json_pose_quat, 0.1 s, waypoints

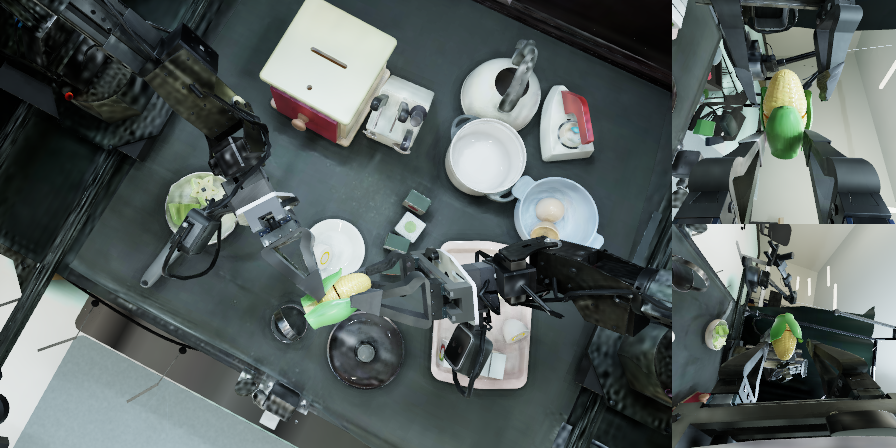R -114 -20 230, -60 80 4, -20 -20 96, 58. L -138 28 225, -59 -80 -7, -7 -3 100, 29. Camera -114 17 717, 10 5 -99, 46 -89 0
{"right": {"position": [-0.114, -0.020, 0.230], "rotation": [0.129, 0.309, -0.621, -0.709], "gripper": 0.058}, "left": {"position": [-0.138, 0.028, 0.225], "rotation": [0.653, 0.689, -0.242, -0.202], "gripper": 0.029}}

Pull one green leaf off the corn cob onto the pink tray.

{"right": {"position": [-0.128, 0.001, 0.228], "rotation": [0.133, 0.307, -0.625, -0.705]}, "left": {"rotation": [0.655, 0.686, -0.242, -0.202], "gripper": 0.000}}
